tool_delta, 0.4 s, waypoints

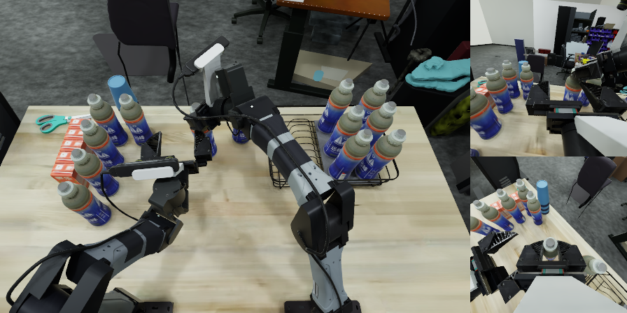R -103 604 501, -64 60 48, 60 0 80, 38. L -146 607 424, -8 -6 99, 99 -7 8, 91. Camera 848, 1 86 50, 100 -1 0

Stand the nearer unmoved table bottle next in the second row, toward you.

R524484494498506501462 L468521511487493506501
